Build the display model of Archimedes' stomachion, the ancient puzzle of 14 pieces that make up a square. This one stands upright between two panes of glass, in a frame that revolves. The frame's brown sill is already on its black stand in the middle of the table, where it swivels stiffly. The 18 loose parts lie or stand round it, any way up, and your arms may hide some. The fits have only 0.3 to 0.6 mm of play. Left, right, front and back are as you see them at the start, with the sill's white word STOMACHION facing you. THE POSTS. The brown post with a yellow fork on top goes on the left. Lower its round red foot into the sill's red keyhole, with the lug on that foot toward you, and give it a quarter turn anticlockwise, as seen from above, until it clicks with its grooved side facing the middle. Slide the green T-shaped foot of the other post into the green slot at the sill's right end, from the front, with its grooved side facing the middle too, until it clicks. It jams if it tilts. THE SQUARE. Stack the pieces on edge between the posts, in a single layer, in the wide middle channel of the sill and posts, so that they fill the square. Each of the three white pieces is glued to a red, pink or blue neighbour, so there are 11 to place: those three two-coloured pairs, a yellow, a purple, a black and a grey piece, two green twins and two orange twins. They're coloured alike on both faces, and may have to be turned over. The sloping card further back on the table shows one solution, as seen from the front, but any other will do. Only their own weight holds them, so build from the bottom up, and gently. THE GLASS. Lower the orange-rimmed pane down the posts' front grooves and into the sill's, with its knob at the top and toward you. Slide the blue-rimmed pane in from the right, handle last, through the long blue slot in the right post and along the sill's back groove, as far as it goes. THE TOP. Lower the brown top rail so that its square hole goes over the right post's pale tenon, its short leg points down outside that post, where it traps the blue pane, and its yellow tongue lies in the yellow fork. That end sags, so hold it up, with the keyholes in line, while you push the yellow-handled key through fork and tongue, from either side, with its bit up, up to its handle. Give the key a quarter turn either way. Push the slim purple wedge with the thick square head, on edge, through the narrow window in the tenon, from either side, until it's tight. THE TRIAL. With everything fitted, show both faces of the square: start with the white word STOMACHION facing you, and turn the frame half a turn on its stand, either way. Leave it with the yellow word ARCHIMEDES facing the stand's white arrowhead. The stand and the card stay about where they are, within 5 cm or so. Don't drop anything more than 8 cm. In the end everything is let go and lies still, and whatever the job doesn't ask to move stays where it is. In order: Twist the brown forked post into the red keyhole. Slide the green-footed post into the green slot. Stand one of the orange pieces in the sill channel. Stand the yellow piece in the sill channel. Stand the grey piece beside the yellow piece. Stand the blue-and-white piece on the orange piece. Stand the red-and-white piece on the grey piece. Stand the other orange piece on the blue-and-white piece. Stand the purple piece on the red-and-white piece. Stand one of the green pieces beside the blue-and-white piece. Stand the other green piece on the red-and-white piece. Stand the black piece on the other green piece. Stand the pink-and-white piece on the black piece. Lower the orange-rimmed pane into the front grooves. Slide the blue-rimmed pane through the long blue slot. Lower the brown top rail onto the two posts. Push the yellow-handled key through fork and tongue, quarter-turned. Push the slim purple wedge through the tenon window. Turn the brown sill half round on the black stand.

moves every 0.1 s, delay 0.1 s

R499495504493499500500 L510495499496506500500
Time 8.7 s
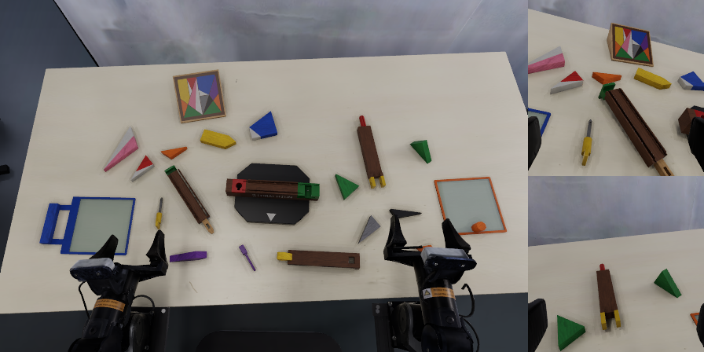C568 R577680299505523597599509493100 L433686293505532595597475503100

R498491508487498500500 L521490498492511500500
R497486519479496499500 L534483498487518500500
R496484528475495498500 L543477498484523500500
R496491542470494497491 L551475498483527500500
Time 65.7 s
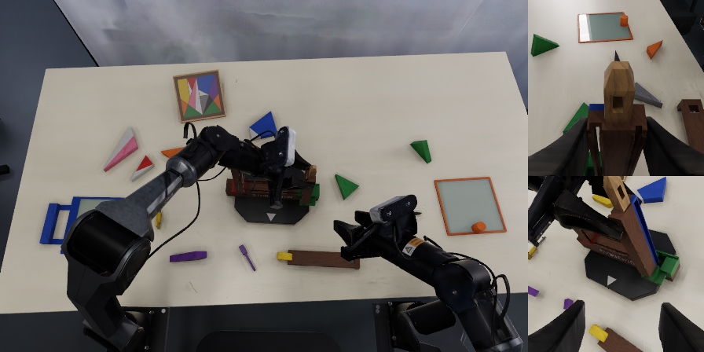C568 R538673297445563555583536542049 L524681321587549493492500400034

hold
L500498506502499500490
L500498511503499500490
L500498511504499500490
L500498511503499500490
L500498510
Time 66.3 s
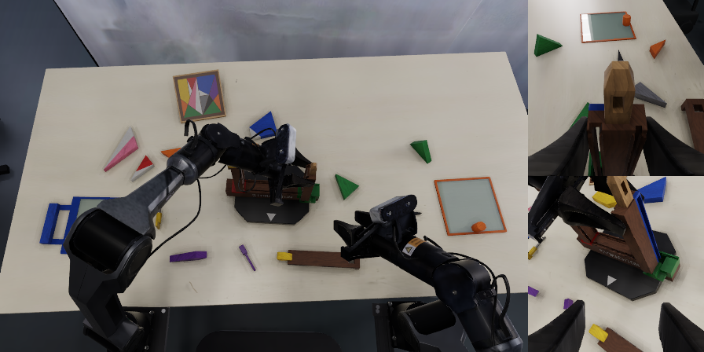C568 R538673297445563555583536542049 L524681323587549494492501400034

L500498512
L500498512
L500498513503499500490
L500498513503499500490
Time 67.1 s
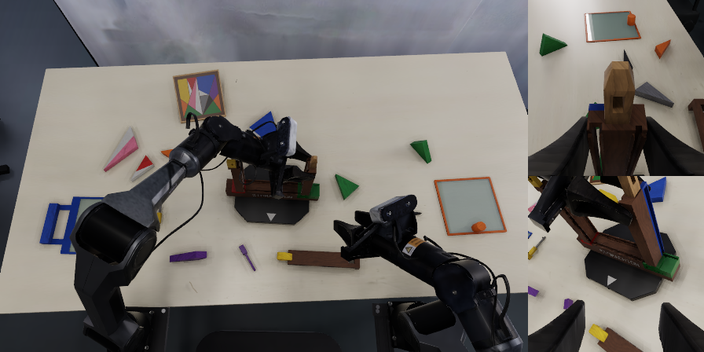C568 R538673297445563555583536542049 L524681326586550493492501400034

L499498506
L499498506
L499498506
L499498506
L499498505
L499498504
L499498504
L499499503
L499498503
L499499503
L499499503
L499499503
L499499503
L500500501501500500490
L500500500500500500490
L500500500500500500516
L500500500500500500516
L500500500500500500513
L503503492495500501500
L502504491493500501500
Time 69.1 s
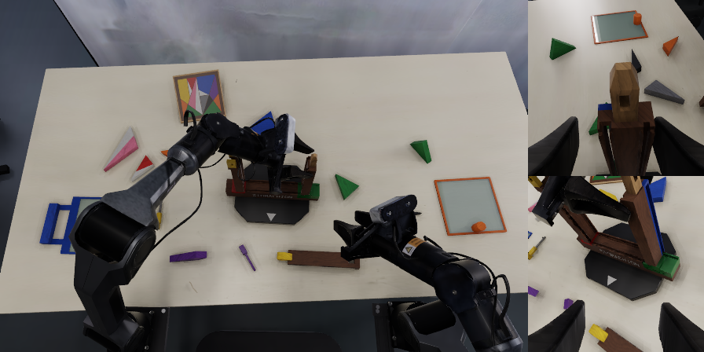C568 R538673297445563555583536542049 L524680329587550496491507401048

L502503491494500501500
L502503492495500501500
R509508506500500493500 L495500493496501501500
R519516512500499487500 L488495492497502501500
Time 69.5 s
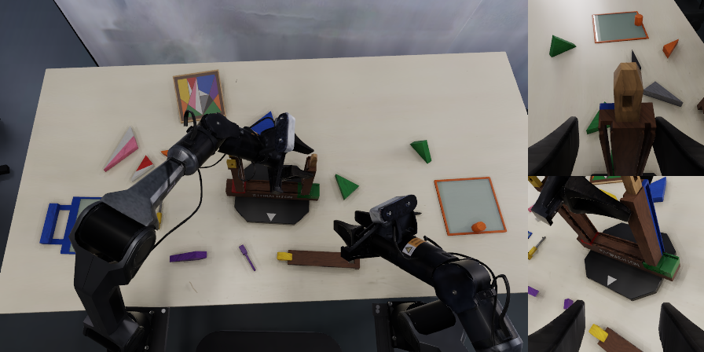C568 R538673297445563555583535542049 L524680329587550496493503400048

R533526518499498478500 L482490490496500502500
R542533520497496473500 L478487487495498503500
R550538516494493470500 L473482482492494505500
R555539514492491469500 L469478478491491506500
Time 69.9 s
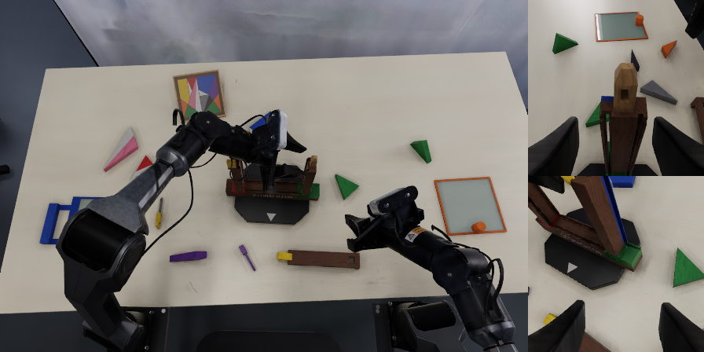C568 R548681302460574554589517543049 L519675328586551498497501400048

R559538507489489470500 L461473471488485508500
R561538502487487471500 L455471466487481508500
R562537494484485474500 L449475462485474508500
R561536489482484477500 L445481462485469508500
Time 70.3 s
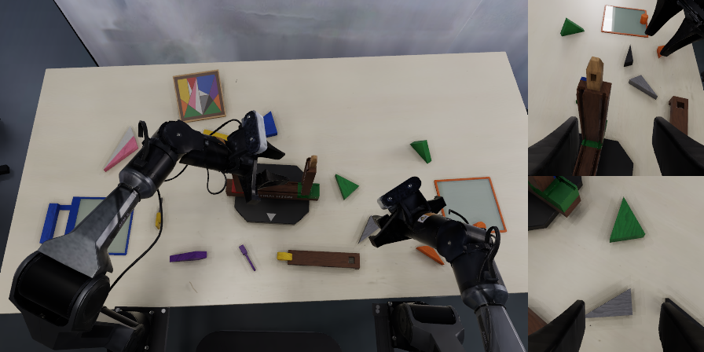C568 R566694306481589542585494552049 L507664319582557507515491402048

R559534481480482481500 L442494462485465506500
R556533476479481484500 L441504463486462504500
R549529473479482488500 L442519466488462501500
R543525472480483492500 L443528468489462499500
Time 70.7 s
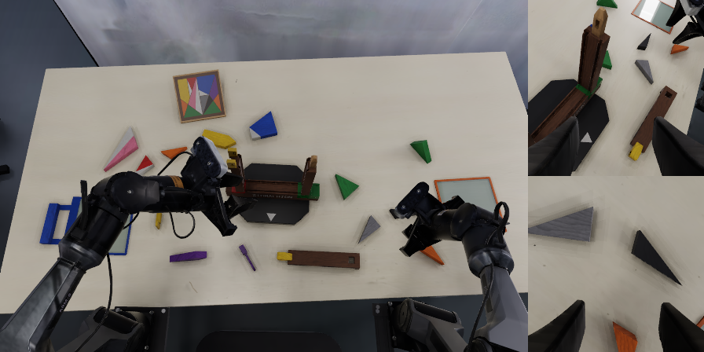C568 R585706300496598520573490568049 L489659304572563528551479417048

R534519475484486495500 L449533474491466497500
R527515477486488497500 L456533479493469496500
R516509484491492499500 L465529485495476496500
R509505491494496500500 L472526489497480497500
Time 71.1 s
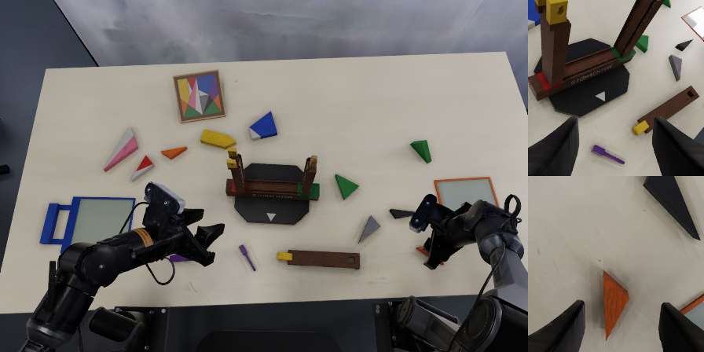C568 R596712294500600504561496579049 L473668294560564547577469444048

R504502495497498500500 L483517495498488498500
R502501497 L491510499499494500500
R502500497 L497505500
R502500497 L498504500
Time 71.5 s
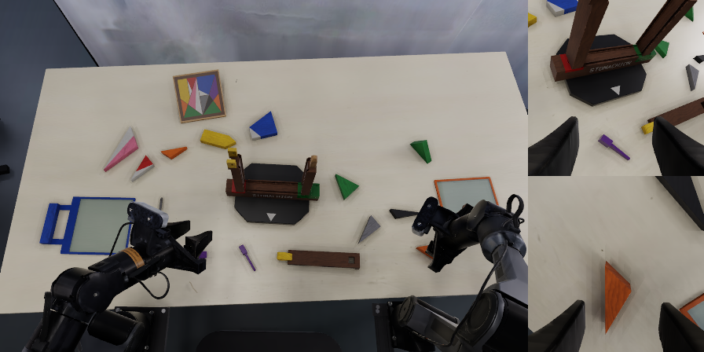C568 R597712293500600502559498580049 L468672292556563554583466455048

R501500497 L498504500
R501501498 L499504500
L499504500
L499503500
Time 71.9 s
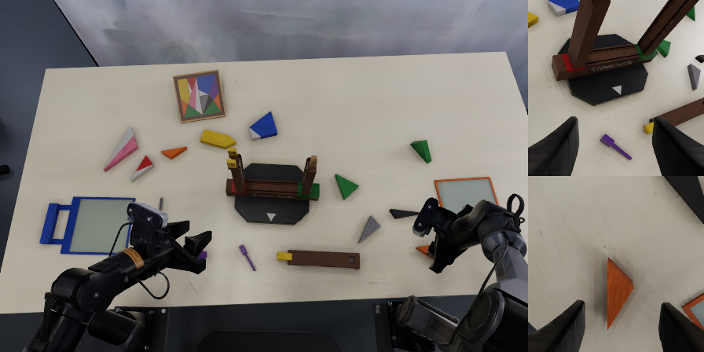C568 R597713292501600501559499581049 L467672292555563555583467455048

hold
hold
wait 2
R500508500
R500517500500499500500
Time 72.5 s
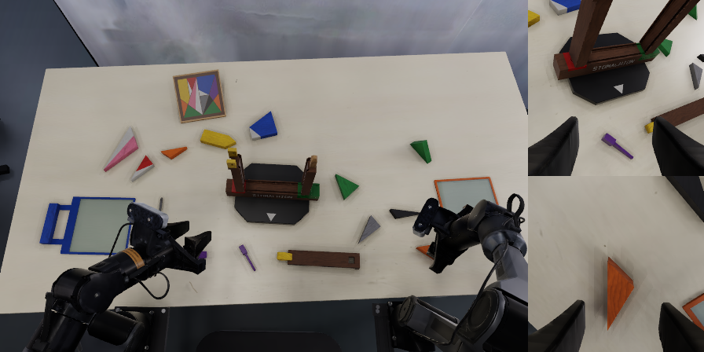C568 R597713292500600500559500581049 L467673292555564555583467455048

R500523500
R500523500
R500520500
R500516500501499499500
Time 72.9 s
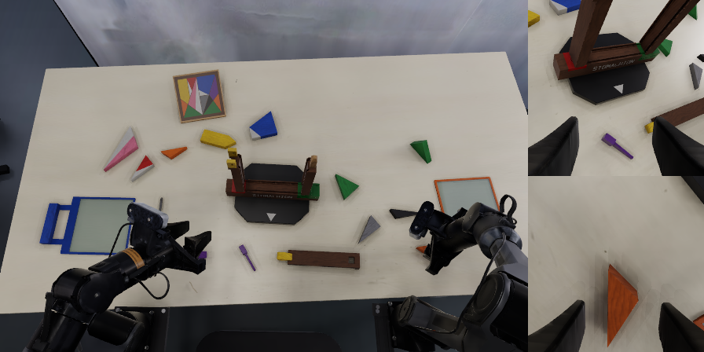C568 R597719292500600499558501581049 L467673292555564555583467455048

R500511500
R499510500
R499510499
R498511499
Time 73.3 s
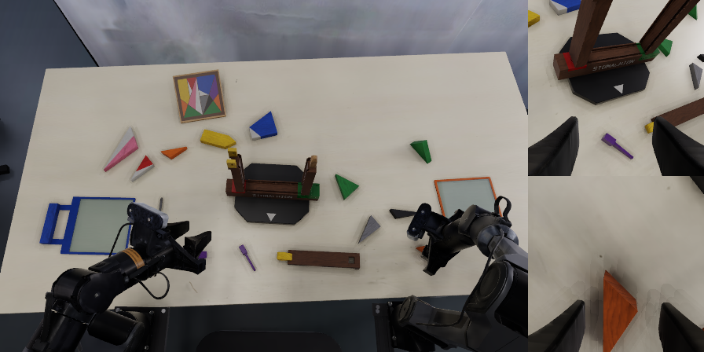C568 R598722292500600500558500581049 L467673292555564555583467455048

R498511499
R498510499
R499506499500500500460
R499504499500500500460
